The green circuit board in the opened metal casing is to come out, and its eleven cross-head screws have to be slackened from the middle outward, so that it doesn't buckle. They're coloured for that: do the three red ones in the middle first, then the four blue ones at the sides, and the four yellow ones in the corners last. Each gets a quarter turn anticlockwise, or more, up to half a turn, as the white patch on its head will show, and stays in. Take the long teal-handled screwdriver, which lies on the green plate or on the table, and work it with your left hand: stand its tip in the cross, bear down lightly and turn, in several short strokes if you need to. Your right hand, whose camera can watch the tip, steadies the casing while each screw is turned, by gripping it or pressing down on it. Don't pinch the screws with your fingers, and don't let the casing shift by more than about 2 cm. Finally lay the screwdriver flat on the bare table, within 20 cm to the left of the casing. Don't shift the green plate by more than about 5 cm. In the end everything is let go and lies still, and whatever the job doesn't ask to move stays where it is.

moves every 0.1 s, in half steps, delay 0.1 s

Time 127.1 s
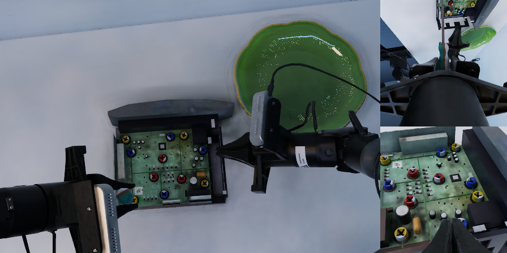C571 R514723317412547512513499599000 L483677289570568523486482597019

R503512492 L500496498
R503512492
R503512492
R503512492
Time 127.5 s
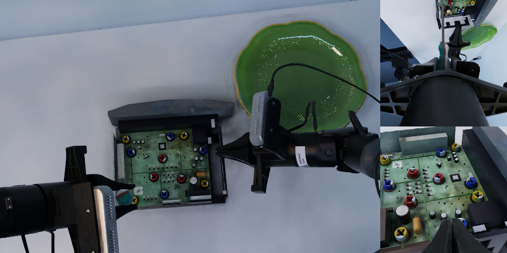C571 R514723317412547512513499599000 L483676289570567522488481597019

R503512492
R503512492
R503512492
R503512492
R503512494
R503512492 L502500500
R503512492 L501502504498500500490
R503512492 L503506506
R503512492 L503508508494500501490
R503512494 L503512508494500501490
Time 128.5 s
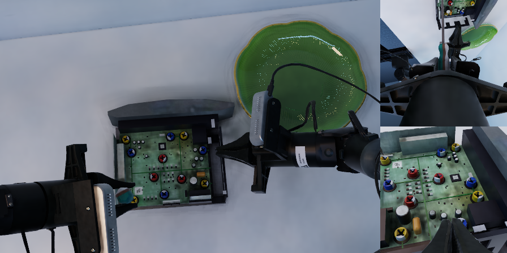C571 R514723317412547512513499599000 L483677290571568521488482598019

R503512492 L501510508
R503512492 L501510506
R503512492 L502506502
R503512492
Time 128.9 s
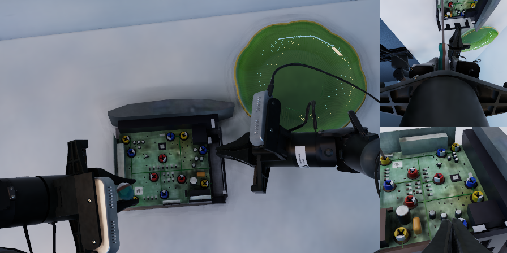C571 R514723317412547512513499599000 L483678291570568520488484598019

R503512492
R503512492
R503512494
R503512494
R503512492
R503512492
R503512492
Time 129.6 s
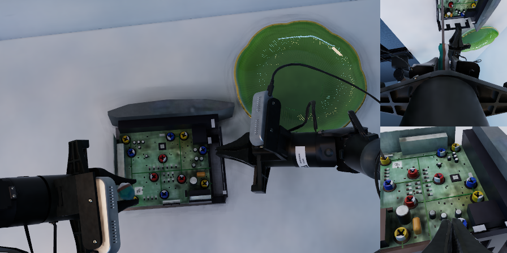C571 R514723317412547512513499599000 L483678291570568520488484598019

R503512492
R503512492
R503512492
R503512492
R503512494 L498506504496498499490
R503512492 L495510507494498499490
R503512492 L492512513492486497490
R503512492 L490514517490476497490
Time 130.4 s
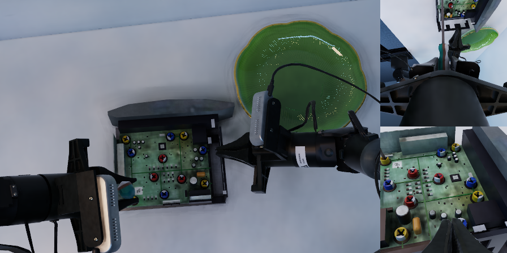C571 R514723317412547512513499599000 L483679292570568520487485598019

R503512492 L488512519491462495490
R503512492 L488512515491454493490
R503512494 L486514514491448493490
R503512492 L486514512493448493490
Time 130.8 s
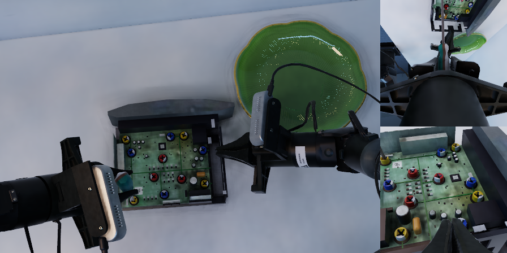C571 R514723317412547512513499599000 L482679295567567532465489593019

R503512492 L486514512493448493490
R503512492 L484514512493446493490
R503512492 L487514510493446493490
R503512492 L487514510493446493490
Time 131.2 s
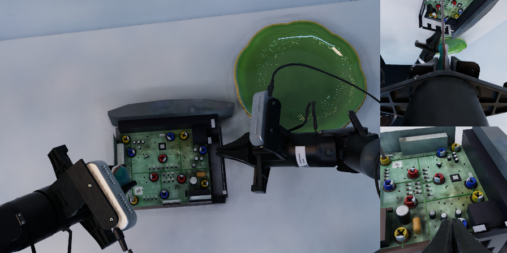C571 R514723317412547512513499599000 L481679297559565547443493582019

R503512492 L485514508493448493490
R503512492 L485514508493448493490
R503512492 L485514506493452493490
R503512492 L485514504493454493490
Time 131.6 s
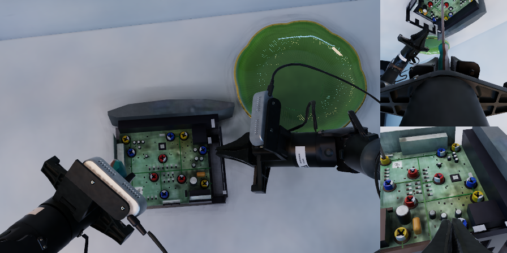C571 R514723317412547512513499599000 L479678300544564562421496561019

R503512492 L488514502495460495490
R503512494 L488516498495464495490
R503512492 L490516497494466497490
R503512492 L490516497494466497490
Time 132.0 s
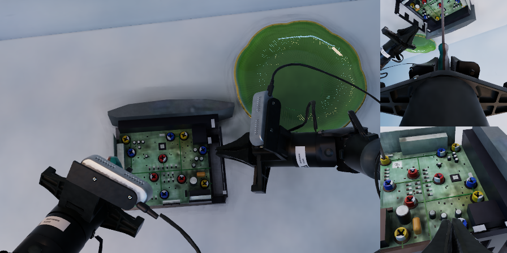C571 R514723317412547512513499599000 L478678301532564569410498543019

R503512492 L488516496494462497490
R503512492 L486516496494456497490
R503512492 L486518498494450497490
R503512492 L484516500495446495490
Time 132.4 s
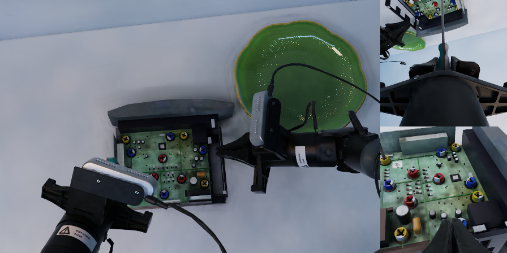C571 R514723317412547512513499599000 L477678301520564574404499528019

R503512492 L482516500495442495490
R503512492 L484516498495442495490
R503512492 L484516498495444495490
R503512492 L486516496495444495490
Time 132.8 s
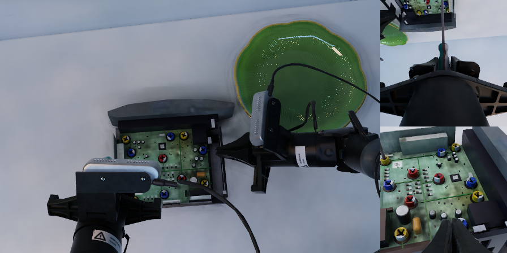C571 R514723317412547512513499599000 L475678301497564577400501495019

R503512492 L487516494495444495490
R503512492 L489516495495446495490
R503512492 L485510494497454496490
R503512492 L483506494497460494490
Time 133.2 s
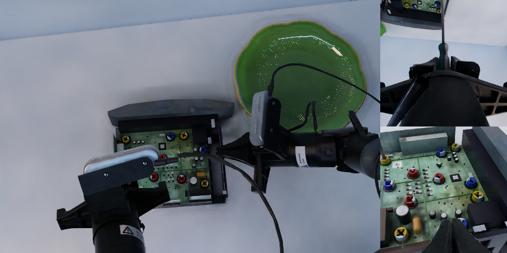C571 R514723317412547512513499599000 L473678301479565573405503470019

R503512492 L479494491501474492490
R503512494 L477484489503484490490
R503512492 L485474494503502492490
R503512492 L490464497505516495490
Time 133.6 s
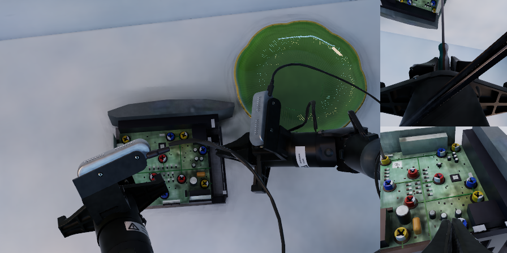C571 R514723317412547512513499599000 L471678300473566570409507459019

R503512492 L505462511504532502490
R503512492 L515464522503544508490
R503512494 L518474531502550512490
R503512492 L520480535503552510490
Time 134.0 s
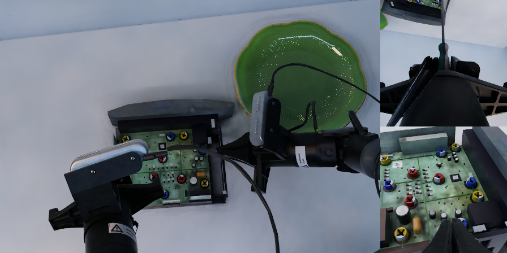C571 R514723317412547512513499599000 L473673302487566574403507477019

R503512492 L519484539505552509490
R503512492 L519488541505552509490
R503512494 L517490540505552509490
R503512492 L515492540505554509490
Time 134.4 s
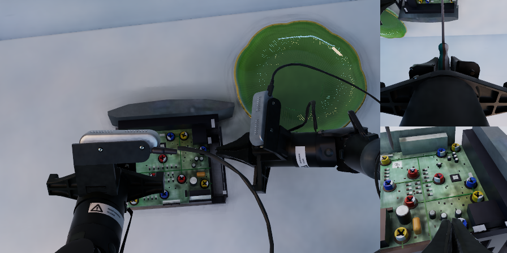C571 R514723317412547512513499599000 L477672309506566575400504505019

R503512492 L511490540505552507490
R503512492 L509488539507548505490
R503512492 L509486537509544505490
R503512492 L509486537509542505490
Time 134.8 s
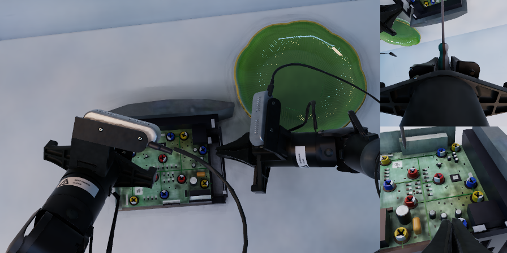C571 R514723317412547512513499599000 L478673313522567571404501529019

R503512494 L508486535509544505490
R503512494 L506486535511546505490
R503512494 L506486533511548507490
R503512492 L504488529511550509490
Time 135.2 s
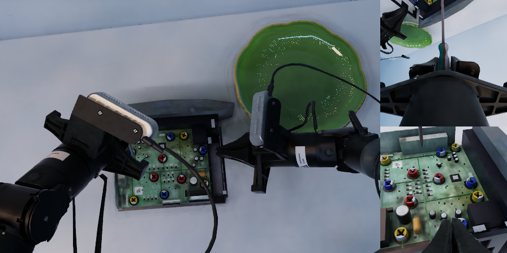C571 R514723317412547512513499599000 L480672319539566564416498554019

R503512492 L503492523509552509490
R503512492 L500494518509552509490
R503512492 L498496512509552509490
R503512492 L497496506509552509490
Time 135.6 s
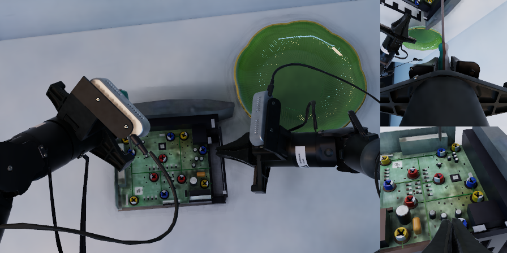C571 R514723317412547512513499599000 L481672322553566553435492575019

R503512492 L496500499509552509490
R503512492 L497504494511550509490
R503512492 L498508488509548509490
R503512492 L500508484509544509490
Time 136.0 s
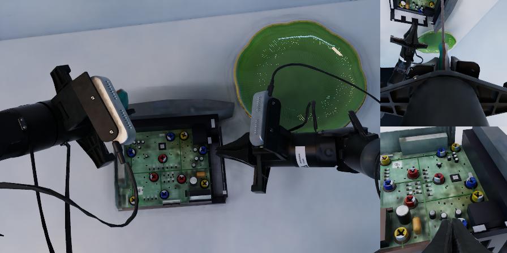C571 R514723317412547512513499599000 L481674321562568540458486590019

R503512492 L502504486507534507490
R503512494 L502504486505528505490
R503512492 L502506486503526504490
R503512492 L499506490504522502490
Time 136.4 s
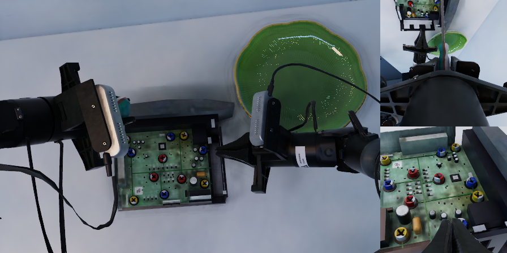C571 R514723317412547512513499599000 L481675319565569531473482595019

R503512494 L499506490502520502490
R503512492 L499504492502516502490
R503512492 L499500496502510502490
R503512492 L496498498502506502490
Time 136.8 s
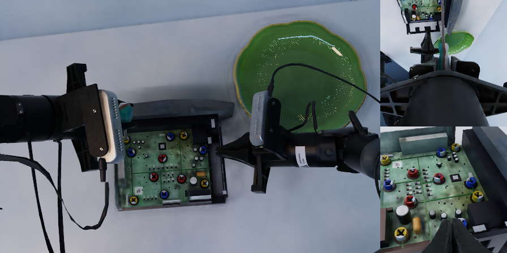C571 R514723317412547512513499599000 L482677318567570525483481597019

R503512494 L496498498
R503512494 L496498498
R503512492 L496498498
R503512492 L496498498
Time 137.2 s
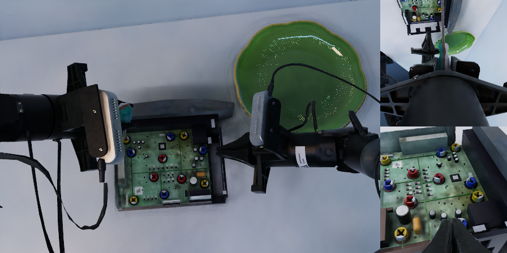C571 R514723317412547512513499599000 L482677318567570525485481597019

R503512492 L496498499
R503512494
R503512492
R503512492
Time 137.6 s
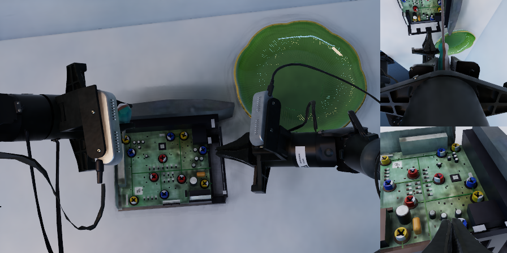C571 R514723317412547512513499599000 L481676318567570524485481597019

R503512492
R503512492
R503512492
R503512492 L502502500
R503512492
R503512494 L504502502
R503512492 L506504503500502500490
R503512492 L505508505
R503512492 L505512507498502500490
R503512492 L503512508
R503512492 L503510506498500500490
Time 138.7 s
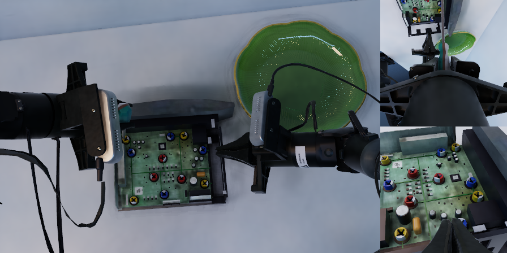C571 R514723317412547512513499599000 L481678319567570523486481597019

R503512494 L503506504
R503512492 L504504502
R503512492 L504504502
R503512492 L504504502
R503512492 L504504502
R503512492 L504504502
R503512492 L502504502
R503512492
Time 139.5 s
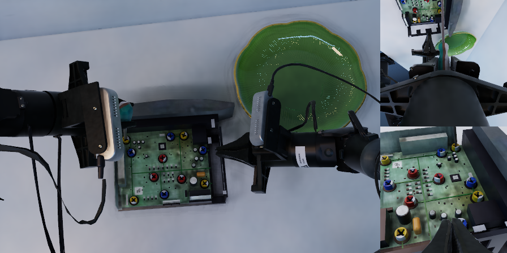C571 R514723317412547512513499599000 L482679319567571522486482597019

R503512494
R503512492
R503512492
R503512492
R503512492
R503512492 L498504500498498500490
R503512492 L496508503496498499490
R503512492 L491512509495486495490
R503512492 L486514514493476493490
R503512494 L484512518491462491490
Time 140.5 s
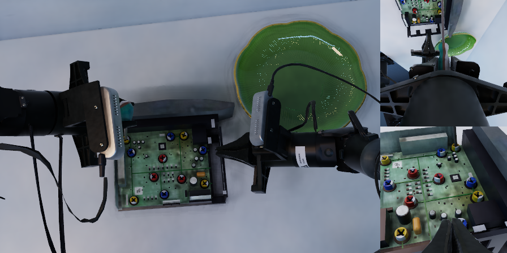C571 R514723317412547512513499599000 L482679320567570524483483597019

R503512492 L483512520491454489490
R503512492 L481512522492448487490
R503512492 L481512520491446489490
R503512492 L479514520491446489490
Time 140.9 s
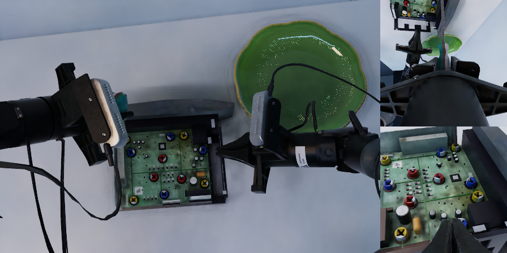C571 R514723317412547512513499599000 L479679324563566540456488589019

R503512492 L480514518491446491490
R503512492 L480514514493448491490
R503512492 L480516512493448491490
R503512492 L481516510493448491490
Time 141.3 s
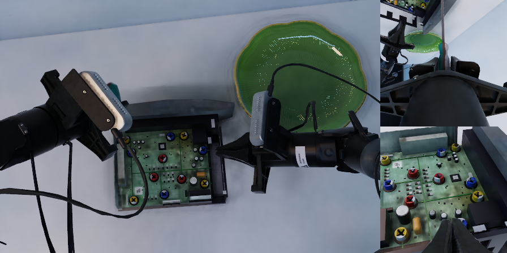C571 R514723317412547512513499599000 L477678327554564554434493575019

R503512492 L481516510493448491490
R503512492 L483516508495448493490
R503512492 L485516506495450493490
R503512492 L490514503495454495490
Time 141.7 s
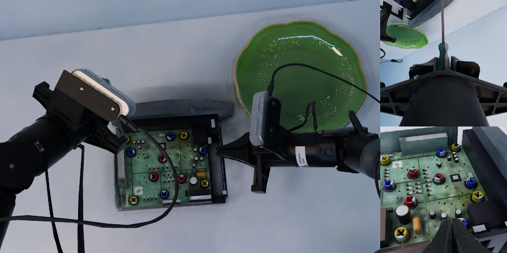C571 R514723317412547512513499599000 L474678329538563568414497551019

R503512492 L492516501496458498490
R503512492 L494516499496464498490
R503512492 L496516498496468498490
R503512494 L495516495496470499490
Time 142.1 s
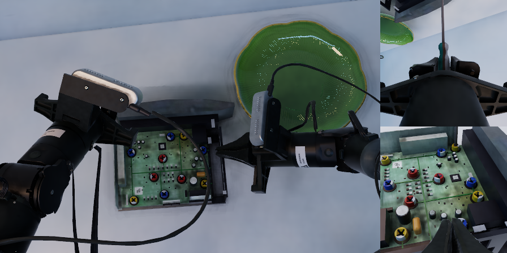C571 R514723317412547512513499599000 L473678329525563573406499533019

R503512492 L495518495496468499490
R503512492 L495518495496464499490
R503512492 L495518495496458498490
R503512494 L492518497494452497490
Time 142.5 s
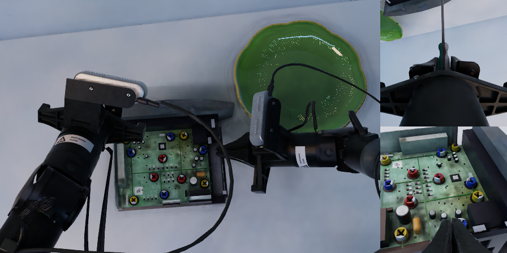C571 R514723317412547512513499599000 L472678329510562577401499514019

R503512494 L490518499494446497490
R503512492 L490516499494444497490
R503512492 L490516497494444497490
R503512494 L492516497496444498490
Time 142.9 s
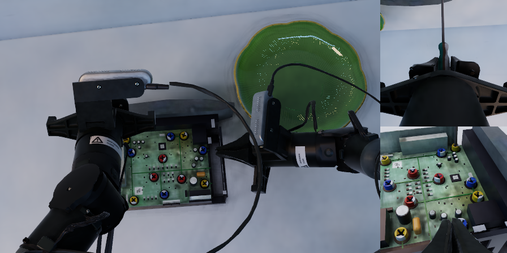C571 R514723317412547512513499599000 L471678329491563577401500489019

R503512492 L493516495496446498490
R503512492 L491508495498456498490
R503512492 L489500495501468496490
R503512494 L487488492503482494490
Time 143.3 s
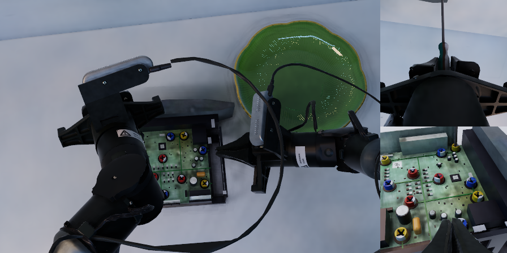C571 R514723317412547512513499599000 L469678329472563572407501464019

R503512492 L485478490505490495490
R503512492 L487470488507494495490
R503512494 L487462488509496495490
R503512494 L489468491507498495490
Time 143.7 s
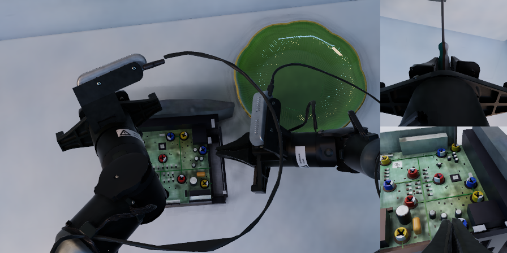C571 R514723317412547512513499599000 L468676328471563572409505459019

R503512492 L493478493
R503512492 L493488495
R503512492 L492490497
R503512492 L492490497
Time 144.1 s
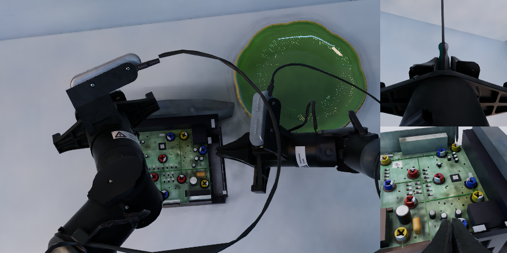C571 R514723317412547512513499599000 L468674327472563572409507458019

R503512494 L492490497
R503512492 L494492499
R503512492 L494496499
R503512492 L496498499
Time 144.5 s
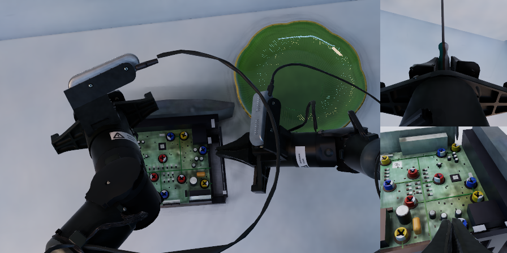C571 R514723317412547512513499599000 L468673327472563573409508458019

R503512492 L496498501
R503512492
R503512492
R503512494
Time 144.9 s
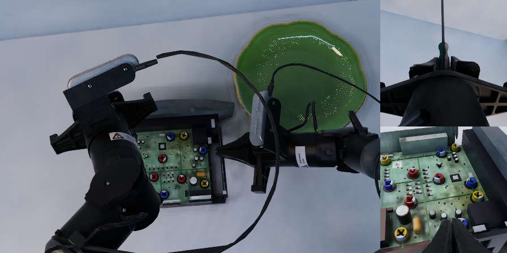C571 R514723317412547512513499599000 L467673327471562573409507458019

R503512492
R503506492 L499484504496502499490
R503498492 L499468508492504499490
R507486493497498496514 L491442511484508498490
R509474493499498496506 L481428510476510495490
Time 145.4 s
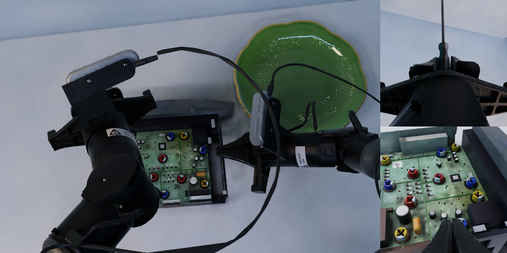C571 R514723317412547511513500599002 L467670328472564572409506460019

R509470495 L481440506476510495490
R516464500502500498511 L470460486472516494490
R522454503504500501516 L458478468469520492490
R521454507506502503509 L466488469475518493490
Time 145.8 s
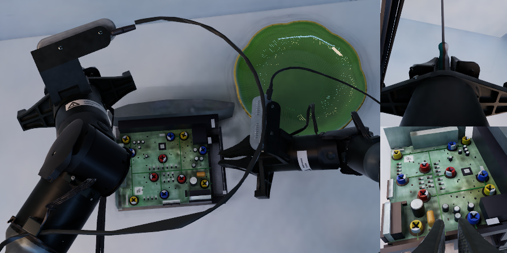C571 R516723313414551507510503599014 L461661327476573564407502464019

R524448515507504505526 L467498459479518491490
R524440515507504507525 L466512451481518490490
R522438515509502509514 L468520450481518492490
R525434511509500509526 L472544452477516493490
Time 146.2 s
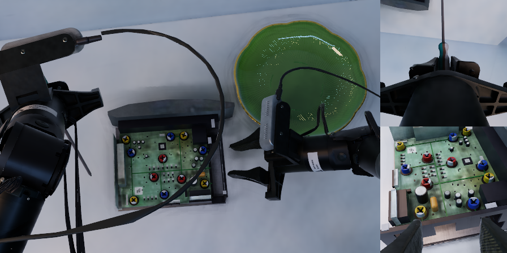C571 R521721313416554508512504599043 L452661319485583554404500473019

R523432507509500511525 L479562459473516492490
R521432507509498511514 L484566466473514492490
R521434507507498511525 L494574481473512492490
R522434505507498511524 L501580492473512492490
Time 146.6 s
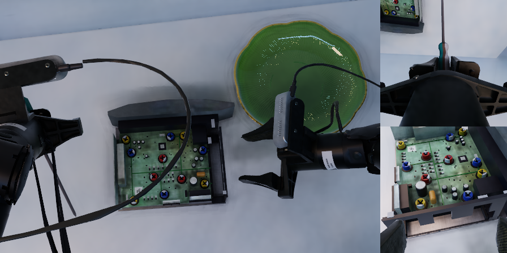C571 R526718313416554508511504599078 L448671313490590541402498480019

R519434507509500511512 L506582501473510492490
R515438508509500511510 L510590513470510494490
R511442507509498509510 L515592522473510492490
R507446505509498509506 L515582524477508493490
